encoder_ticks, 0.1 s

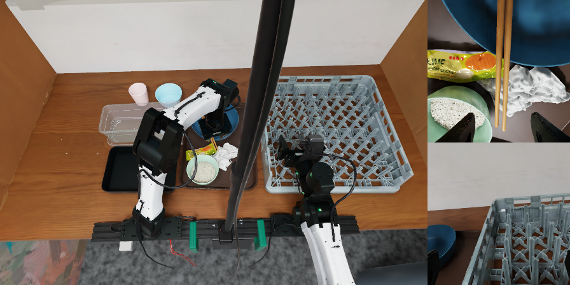R joints 5 0 2 -5 0 7, 242 -231 200, 100 8 -6, 7 -99 -12, 93. L joints -37 115 94 -71 0 -54, 306 31 114, -2 1 -100, 29 -96 -2, 43. Camera -174 35 914, 50 0 -87, -2 -100 -1
2105,2050,2070,1994,2045,2127,93,1629,3354,3118,1237,2051,1437,43

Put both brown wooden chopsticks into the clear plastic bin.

2105,2050,2070,1994,2045,2127,93,1628,3361,3064,1293,2053,1440,44
